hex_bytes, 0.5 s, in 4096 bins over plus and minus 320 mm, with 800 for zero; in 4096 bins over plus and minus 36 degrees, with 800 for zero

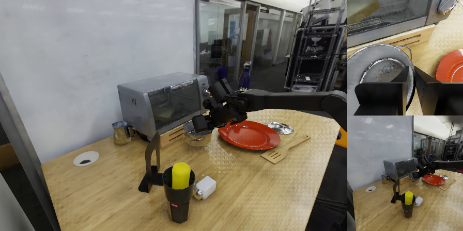R 133 337 624, -28 67 68, 93 1 38, 6. Camera 423, -1 42 91, 100 3 0

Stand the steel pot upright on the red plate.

7D1B987AD5F97E29DBFFF
